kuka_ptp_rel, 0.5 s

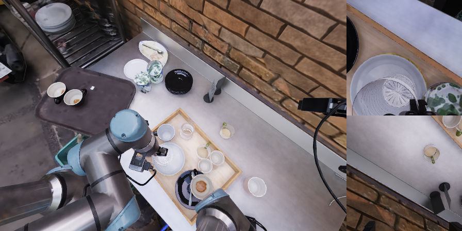R joints 45 -126 109 -95 -70 -41, 379 -323 423, 49 -1 -87, 0 100 -1, 87. L joints 38 -112 141 -123 -94 -44, 274 90 110, -1 -10 -99, 14 98 -10, 4. Camera 165 3 766, 39 5 -92, 13 -99 0

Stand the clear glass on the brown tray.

L: PTP_REL {A1 0.57, A2 -4.39, A3 -6.06, A4 10.51, A5 -0.05, A6 0.57}
L: GRIP(0.0)
